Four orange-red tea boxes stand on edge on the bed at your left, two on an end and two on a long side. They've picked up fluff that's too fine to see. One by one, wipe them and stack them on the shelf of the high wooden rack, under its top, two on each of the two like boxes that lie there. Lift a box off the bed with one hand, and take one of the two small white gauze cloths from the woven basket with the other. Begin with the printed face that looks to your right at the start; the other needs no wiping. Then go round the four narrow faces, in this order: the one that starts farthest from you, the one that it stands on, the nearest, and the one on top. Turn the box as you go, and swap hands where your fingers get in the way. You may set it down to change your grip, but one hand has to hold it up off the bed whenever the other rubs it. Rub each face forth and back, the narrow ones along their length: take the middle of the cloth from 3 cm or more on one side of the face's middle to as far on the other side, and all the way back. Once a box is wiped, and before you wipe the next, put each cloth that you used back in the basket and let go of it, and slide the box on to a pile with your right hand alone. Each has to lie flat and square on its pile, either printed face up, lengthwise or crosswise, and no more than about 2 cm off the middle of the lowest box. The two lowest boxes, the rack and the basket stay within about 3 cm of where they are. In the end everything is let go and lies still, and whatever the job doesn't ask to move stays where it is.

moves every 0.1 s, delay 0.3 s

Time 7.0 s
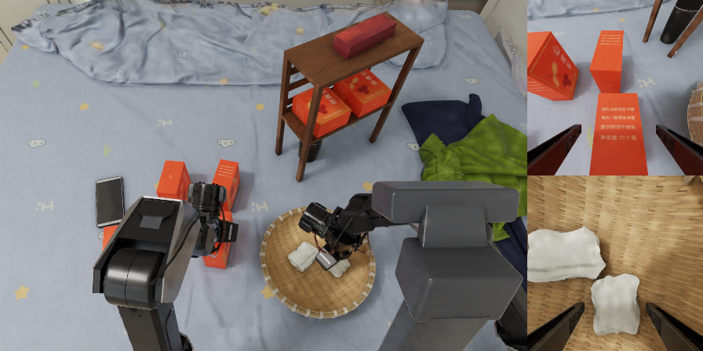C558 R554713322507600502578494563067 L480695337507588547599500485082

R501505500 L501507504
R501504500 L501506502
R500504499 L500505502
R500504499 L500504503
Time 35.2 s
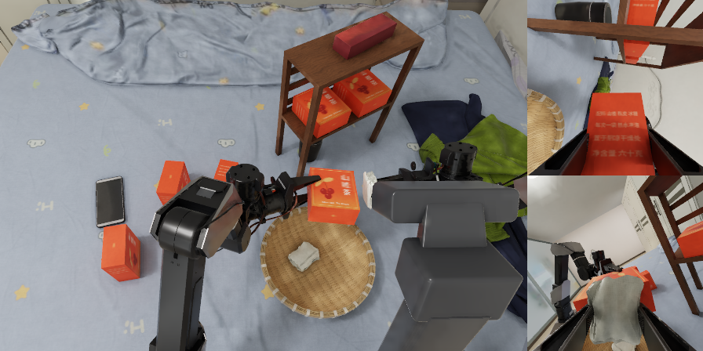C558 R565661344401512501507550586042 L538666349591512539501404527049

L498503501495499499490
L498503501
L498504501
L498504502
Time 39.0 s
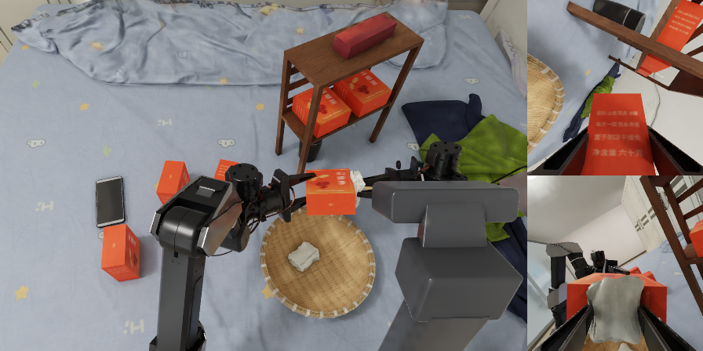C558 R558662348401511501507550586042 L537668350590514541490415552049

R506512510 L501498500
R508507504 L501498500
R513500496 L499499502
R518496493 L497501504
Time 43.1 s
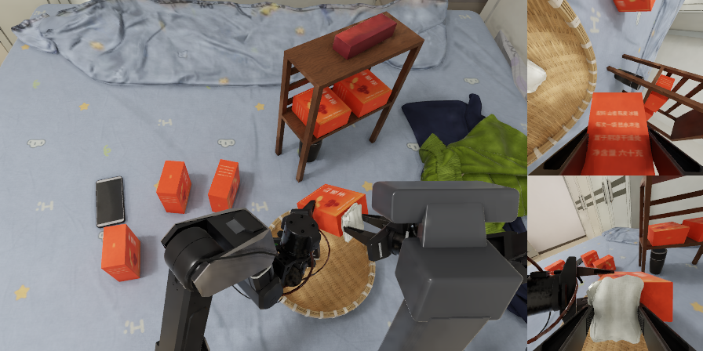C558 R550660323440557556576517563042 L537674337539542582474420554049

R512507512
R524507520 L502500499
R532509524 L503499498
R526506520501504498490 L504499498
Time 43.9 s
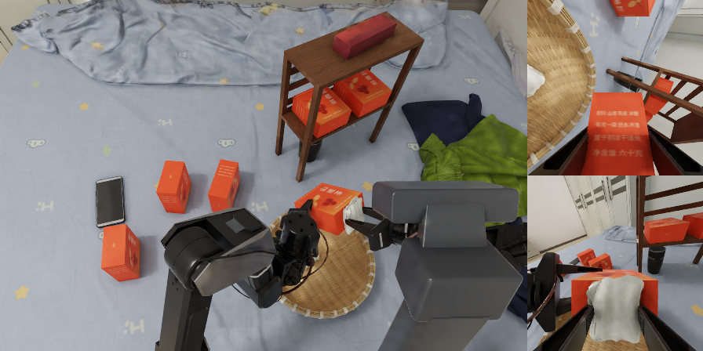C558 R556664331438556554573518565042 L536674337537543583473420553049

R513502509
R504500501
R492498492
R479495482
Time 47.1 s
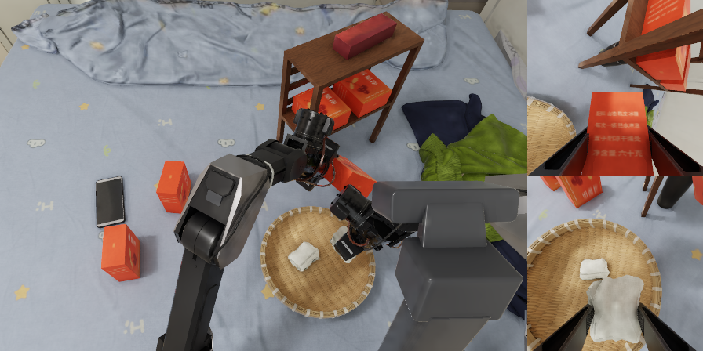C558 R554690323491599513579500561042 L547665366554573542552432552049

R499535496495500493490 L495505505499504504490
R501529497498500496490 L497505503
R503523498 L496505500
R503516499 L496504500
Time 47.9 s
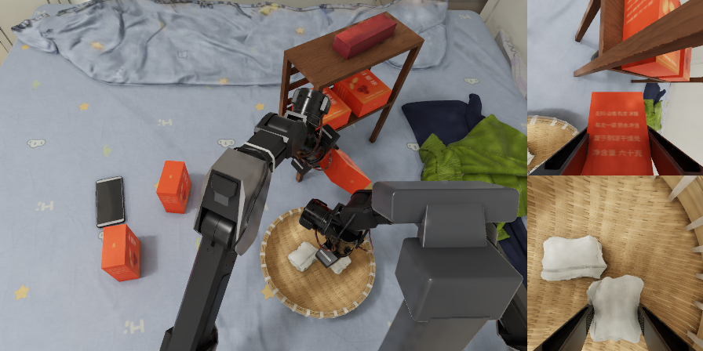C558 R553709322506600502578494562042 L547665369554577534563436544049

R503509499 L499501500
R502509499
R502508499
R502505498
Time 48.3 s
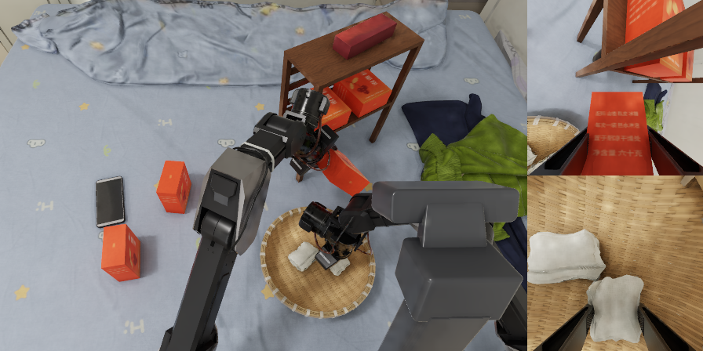C558 R553713322506600502578494562042 L546666369553577534563437545049

R502502499
hold
hold
hold
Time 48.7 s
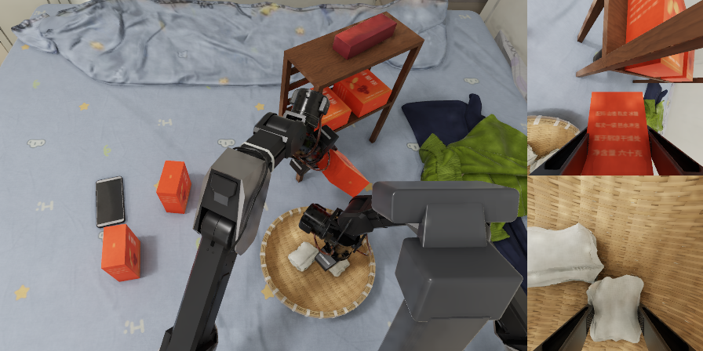C558 R554715322506600502578494562042 L546666369553577534563437545049

hold
R500500499499500500521
R500500499500500500521
R500500500500500500517
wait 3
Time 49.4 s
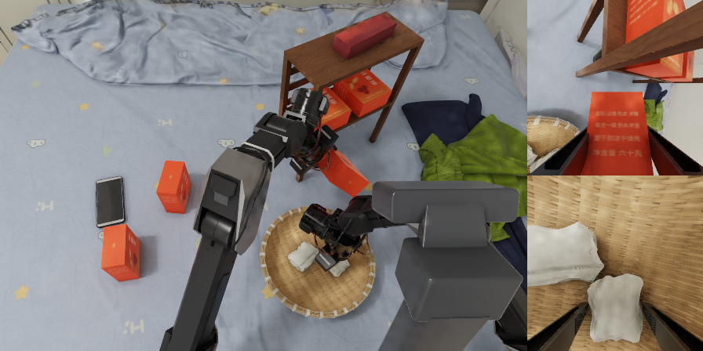C558 R554715322506600501578494562061 L546665369553577534563437545049

hold
R499491500
R499482500
R498470500
R495461501
R494469502
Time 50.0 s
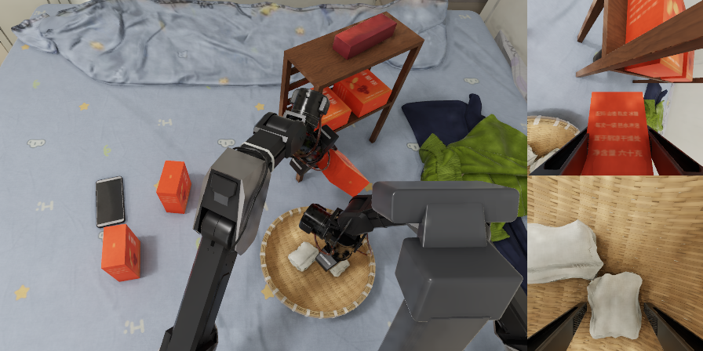C558 R555713322508600500578494563062 L546665369553577534563437545049

R495474506505499505520
R497475507509498507520
R501473508513497509510
R505471508515497510500
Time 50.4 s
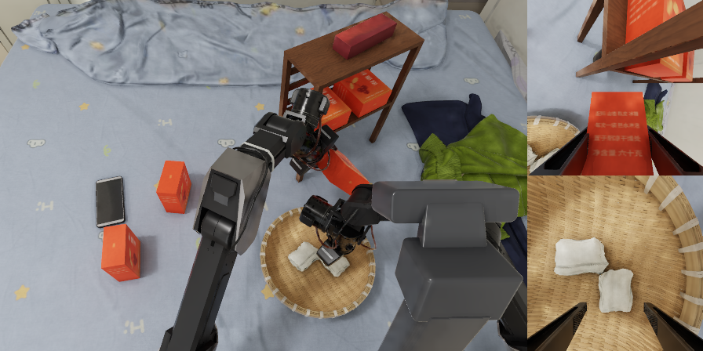C558 R553703322506600502578494563071 L546665369553577534563437545049

R509470505517497509500
R510469501518497509500
R509467495519496508500 L496500490497501502490
R509467493520497507500 L492500481495501504490
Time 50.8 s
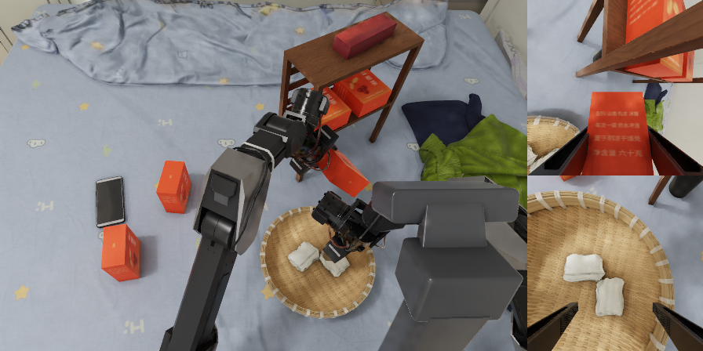C558 R554696325495598519576491565081 L546665369553577534563437545049

R507467491519497507500 L490498475494501505490
R507467490519497507500 L491496473494502505490
R505468492519497506500 L492495471493502505490
R503469492518497506500 L492495471493502506490
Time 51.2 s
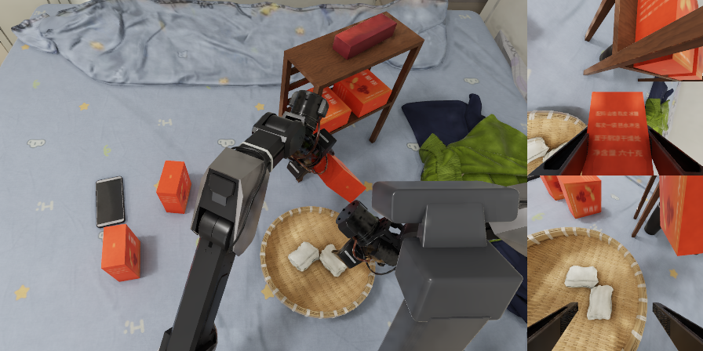C558 R557683324484587547574479564081 L542667364549582529567443548049

R500471496518497506500 L492496474494501505490
R498473499517497505500 L494497475495501504490
R495477503515498504500 L496498484497501503490
R493481505513498504500 L500497492
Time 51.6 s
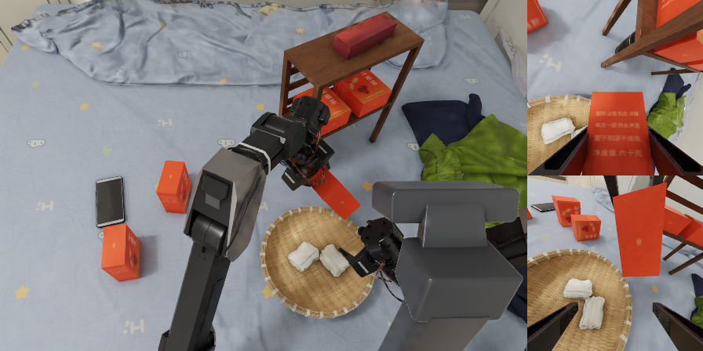C558 R558673323476572565573469561081 L539666355544587521571452551049

R494486504510499503500 L501498498
R495492503507500502500 L501498499
R493496503506499501500 L501499499
R494498503505499501500 L502499499
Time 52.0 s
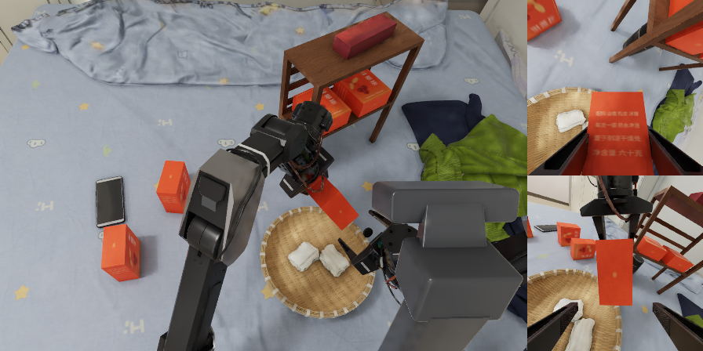C558 R555663325470554579573461555081 L538666350541590517573456552049

R495499503504499501500 L501499498
R495498503503499500500 L501500499
R495498503503500500500
R495498503504500501500
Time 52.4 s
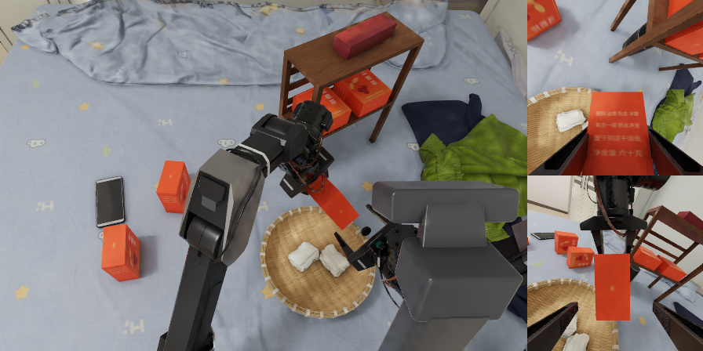C558 R553661326468547582574458553081 L538666350541589517573456552049

R497499502
hold
hold
hold
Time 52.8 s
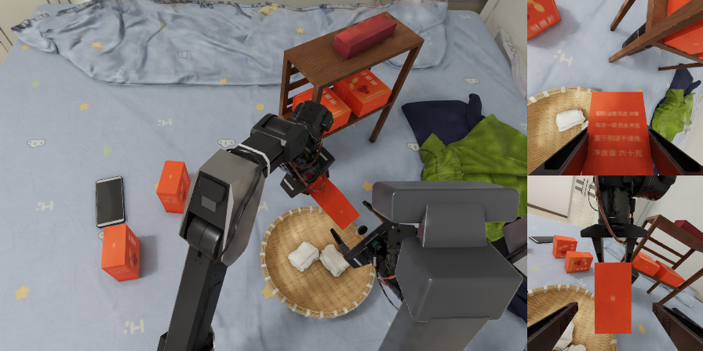C558 R551659327467543584574457551081 L538666350541589517573456552049

hold
R496506508
R493511516500499499500
R493513521500500499493
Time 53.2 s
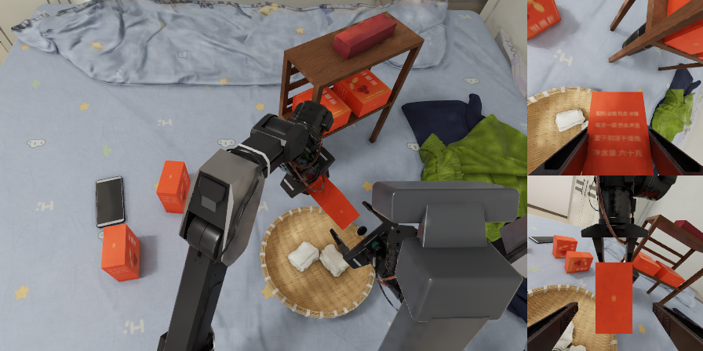C558 R551660327467543584574456551081 L538666350541589517573456552049

R493512521500501499493
R494509516500501500488
R496506511500500500491
R498503506500500500460
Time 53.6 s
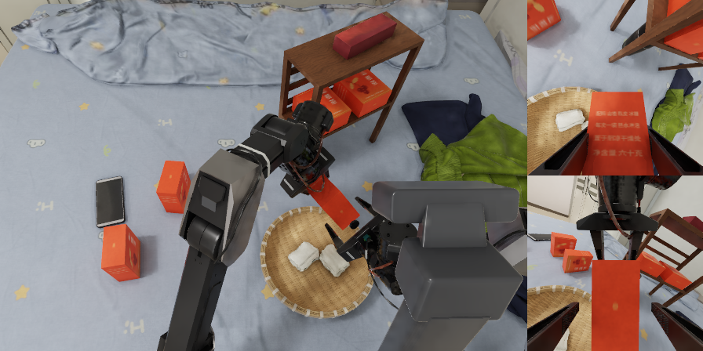C558 R548664334467543584573455552075 L538666350541589517573456552049

R499500503500500500460
R499499501500500500460
R499499501500500500460
R499499501500500500460
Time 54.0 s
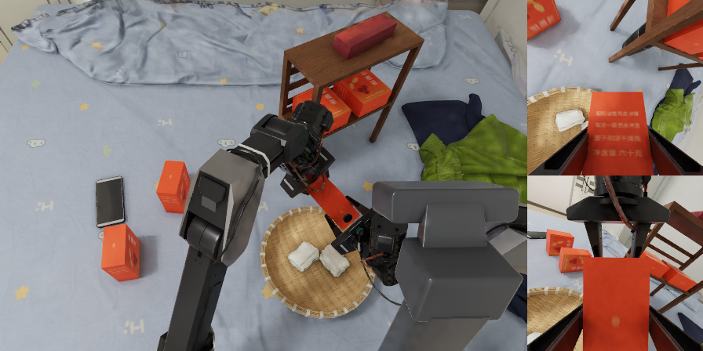C558 R548665336467544584573455552049 L538666350541590518573456552049

R499499501500500500460
L501500499499500500523
L501500499499500500523
L501501499500501500519
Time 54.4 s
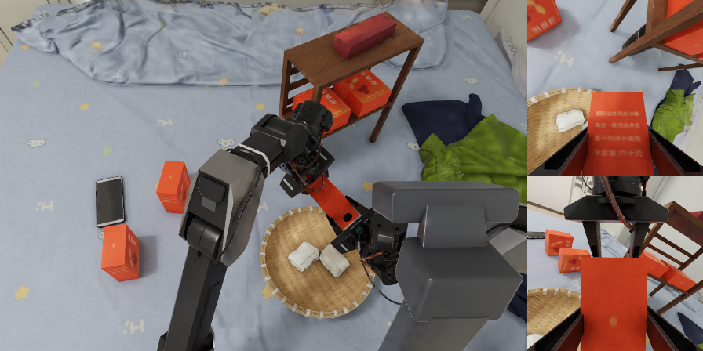C558 R547665337467544584573455552049 L538666350541590518573456552049

R500498501 L499502500
R500497501 L499502499
R500497501 L499502500
R500497501
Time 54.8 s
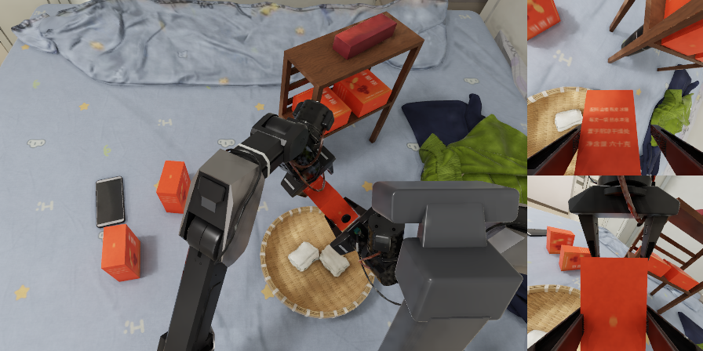C558 R547667336468545583572454552049 L538665350541589518573456552071

R501497501 L496494499
R501498500 L493487498
L489475497
L485465497
R512502509502496498490 L486472496502503500495
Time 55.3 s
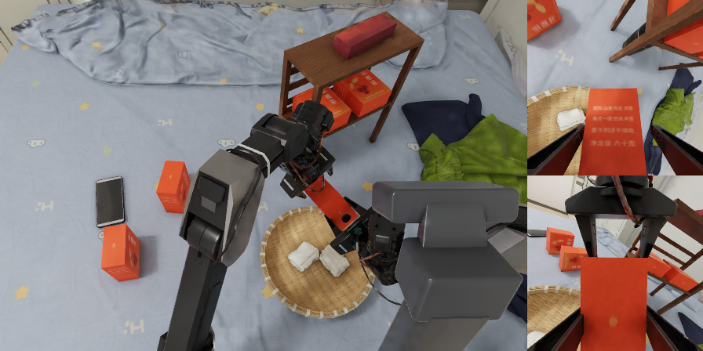C558 R547666337467544584572455552049 L537664348540590516574457552071

R523504518504491495490 L490484495503507502495
R523504516502496496490 L495495497502505502500
R523498516504495496490 L497502496501506503500
R523494518507490495490 L497506494502510504500
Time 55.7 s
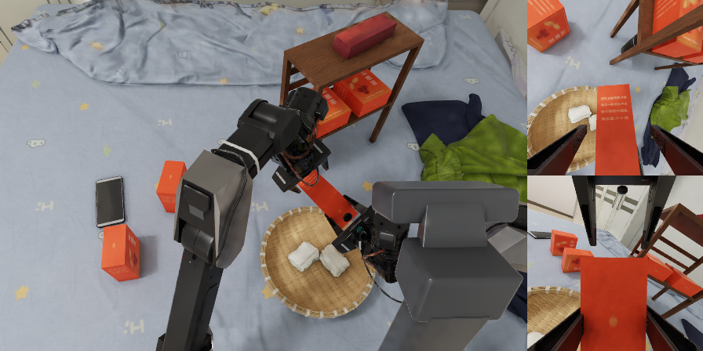C558 R550667340462543582566451556049 L533654346541590516577457547067

R529494520506494495490 L497507494502509504500
R531493517507493495490 L499511493501510505500
R531490516510490495490 L500514492502514506500
R529492514508494496490 L501513493501511505500
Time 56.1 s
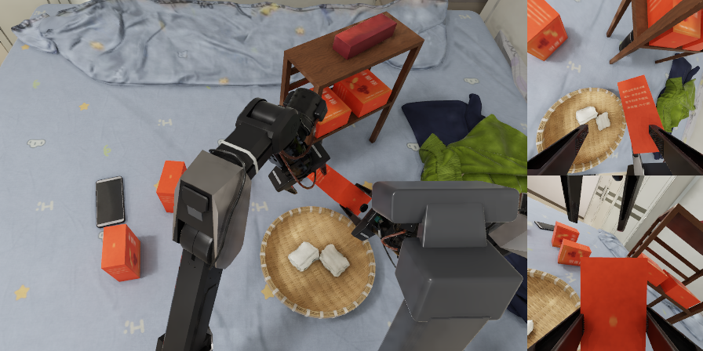C558 R557666346457540581558444559049 L532656344538591513583459538067

R529493512508495496490 L501518491501512506500
R528492509510491495490 L501523491502517507500
R521495507506496497490 L501527488501518508500
R511498504 L501528489501518508500
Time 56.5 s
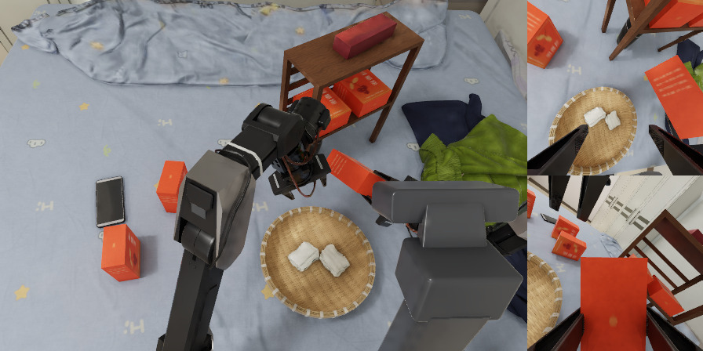C558 R568663352447533578544432559049 L532661342533594510592465520067

L502529489501518508500
L502530490501518508500
L501530489501518509500
L501530489501518509500
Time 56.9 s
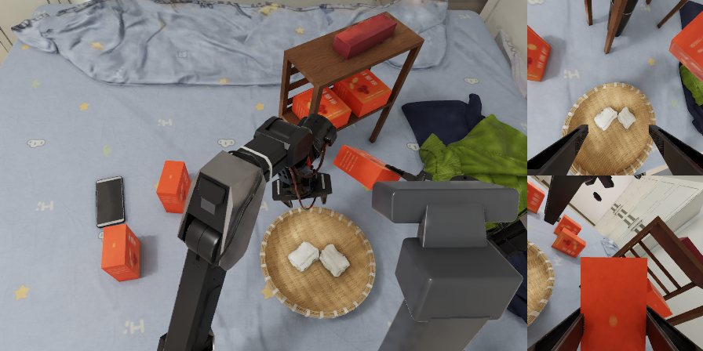C558 R574662354446530578540428556049 L532669338526596505597474496067

L501529488500519508500
L501529488500518508500
L501529488501518508500
L502529487501519508500
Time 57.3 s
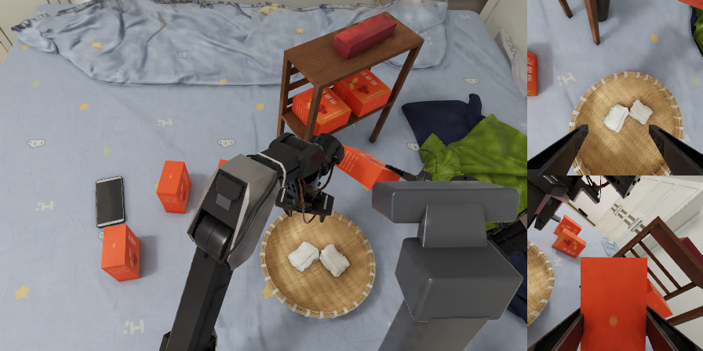C558 R574662354445530578540428556049 L532681334515599501593486467067

L502528486501517508500
L503527485502516508500
L504525483502514507500
L506522482501511506500
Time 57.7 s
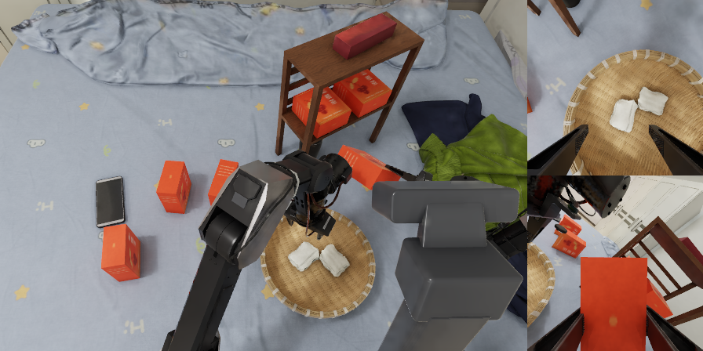C558 R574662354445530578540428556048 L533692330504600501583497444067

L504516487501507504500
L502514493501503502500
L499514498
L499513499
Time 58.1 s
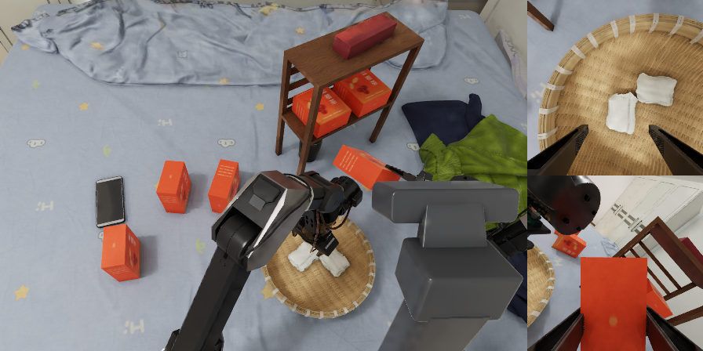C558 R574662354445530578540428556048 L535699325498600503574504433067

L498512499
L498510500
L497509501
L497510501
